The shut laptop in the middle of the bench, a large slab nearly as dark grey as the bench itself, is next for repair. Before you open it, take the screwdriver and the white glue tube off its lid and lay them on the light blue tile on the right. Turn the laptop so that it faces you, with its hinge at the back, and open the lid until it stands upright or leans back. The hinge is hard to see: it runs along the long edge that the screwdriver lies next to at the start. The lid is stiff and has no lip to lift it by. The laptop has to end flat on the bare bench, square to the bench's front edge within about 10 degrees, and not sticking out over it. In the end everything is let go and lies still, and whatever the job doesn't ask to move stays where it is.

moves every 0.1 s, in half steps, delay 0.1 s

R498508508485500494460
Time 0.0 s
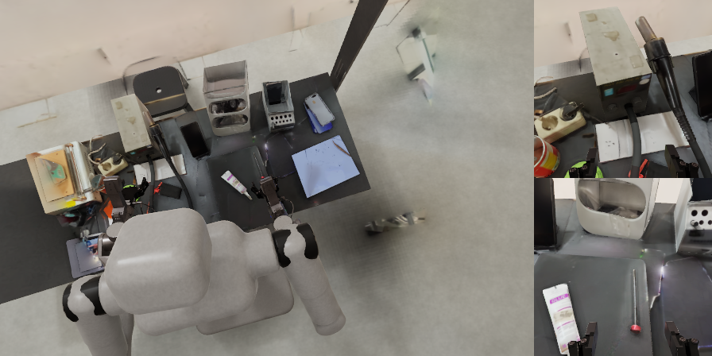C578 R494831317468556577593502537070e539747206 L378806312491558581599501510071e393755179

R496516514470500488460
R492506529470500488468
R490506530470500488488
R490508530468500487500
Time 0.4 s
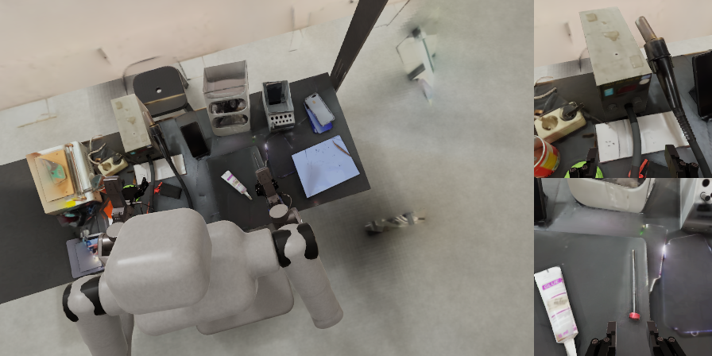C578 R495836318474574562593501537029e538751210 L378806312491558581599501510071e393755179

R487508532468502487500
R487506534470502488500
R487508534470500490500
R489510532468500489500
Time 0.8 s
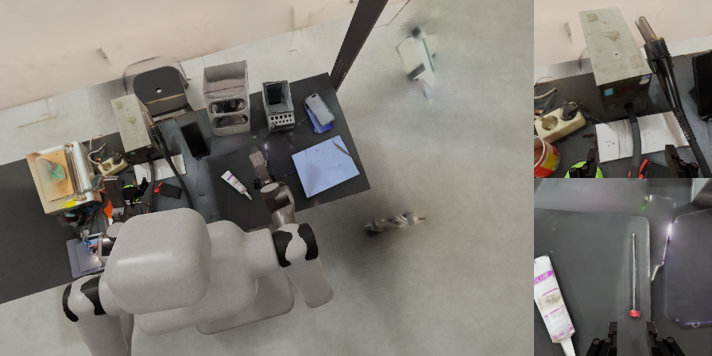C578 R494840321483589541593501536028e534760222 L378806312491558581599501510071e393755179

R489510534468500487500
R490508530470500488500
R489500526487500494500
R508508515480498488500e587480623
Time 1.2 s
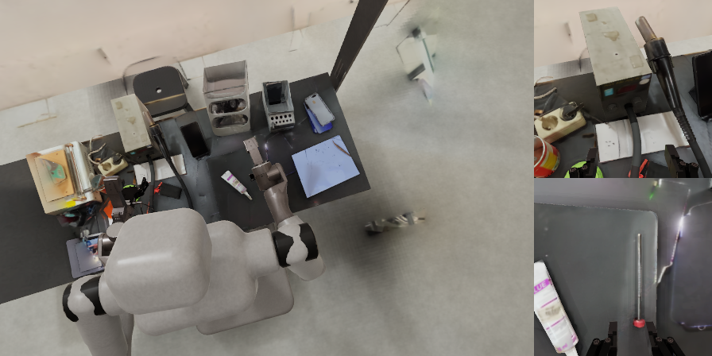C578 R491842326489596524594503534028e532765240 L378806312491558581599501510071e393755179

R513512512477498485500e564478623
R513506514485498488500e541482594
R511504520489498489500e521486576
R504506516488498492500
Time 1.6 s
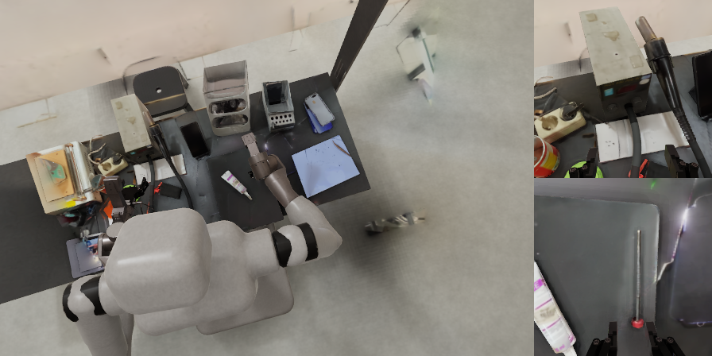C578 R491843326494599512594501534028e542763257 L378806312491558581599501510071e393755179

R500506516485500494500
R500504516486500492500e500484568
R504502518489498493500
R504500516
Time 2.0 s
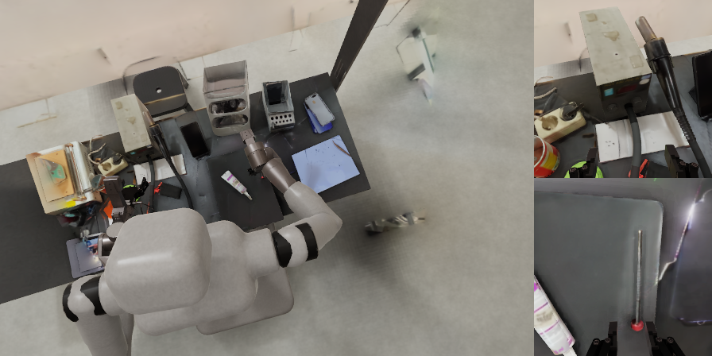C578 R491845328499600501594501534028e542761268 L378806312491558581599501510071e393755179

R502500507
hold
hold
R502504501
R504508501
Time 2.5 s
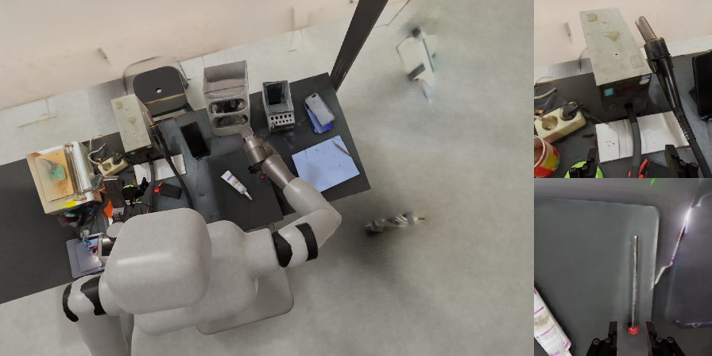C578 R491845329500600500594501535028e542760272 L378806312491558581599501510071e393755179

R506510502
R506506502e522480527
R504508501e525476532
R511508505
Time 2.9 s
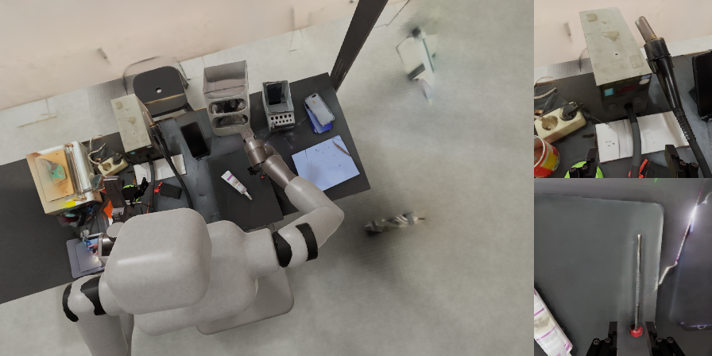C578 R491847328499600499594501534028e544758273 L378806312491558581599501510071e393755179

R506510502
R504508501
R504508501e515480527
R503510503e516476533
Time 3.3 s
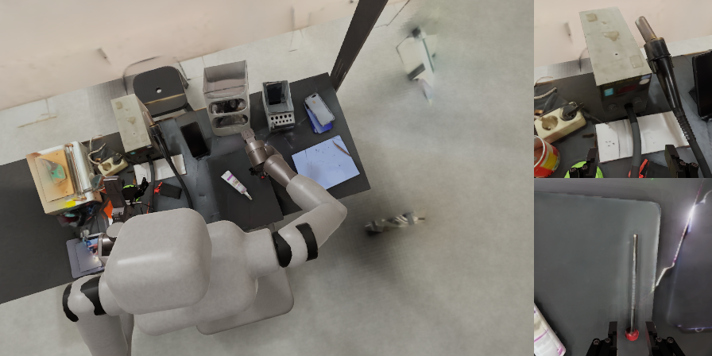C578 R492849328499600499594501535028e546756276 L378806312491558581599501510071e393755179

R511510507
R505506505
R501506502
R499506502e505488518
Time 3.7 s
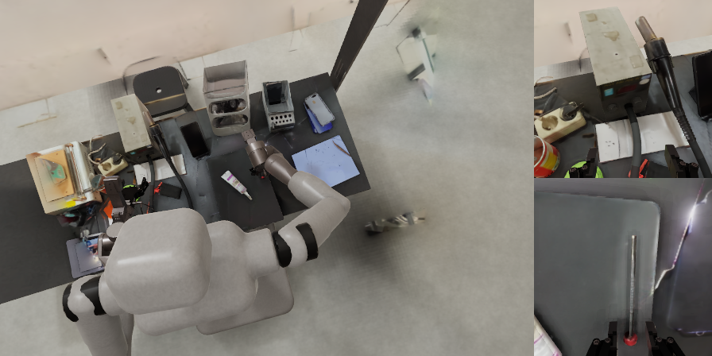C578 R493851329500600500594500535028e547754280 L378806312491558581599501510071e393755179

R500508500e506484522
R505506503
R503508503
R499508502
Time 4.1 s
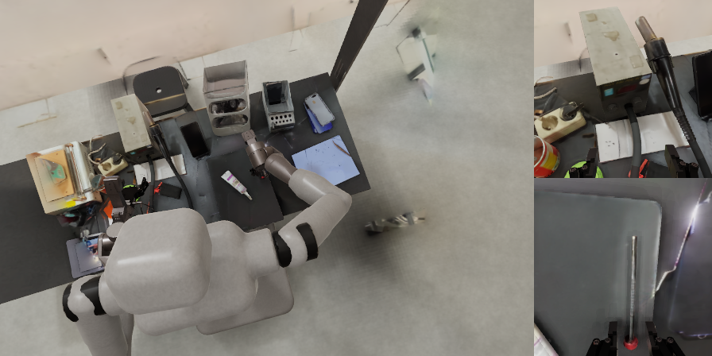C578 R493852328500600500594500535028e548752282 L378806312491558581599501510071e393755179

R499508502
R498508501e500492516
R499508502e500490516
R503508505
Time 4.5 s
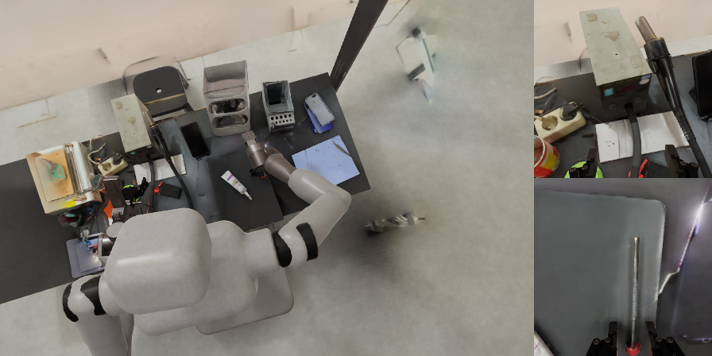C578 R493854328499600500594501535028e547752284 L378806312491558581599501510071e393755179

R503508505
R499508502
R500500500
R500500500
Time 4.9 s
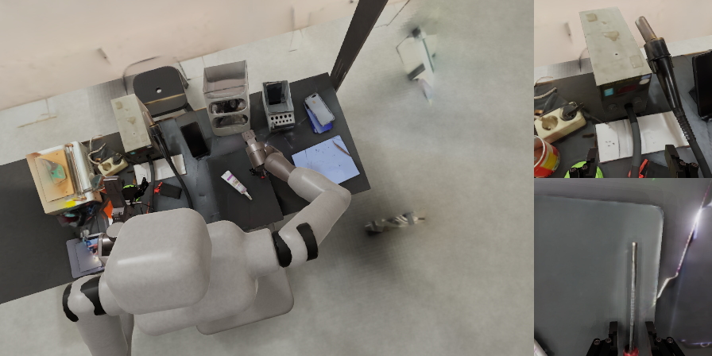C578 R493854329500600500594500535027e547751285 L378806312491558581599501510071e393755179

hold
hold
hold
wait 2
R500498500500500500473
